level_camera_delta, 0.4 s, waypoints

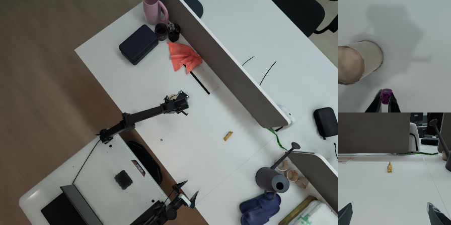R 135 1227 -267, 71 4 70, 70 4 -71, 88. L 56 1253 232, 21 94 27, 79 0 -61, 11. Camera 1383, 0 99 15, 100 0 0

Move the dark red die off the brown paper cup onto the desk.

R500500500 L550508402507554486493
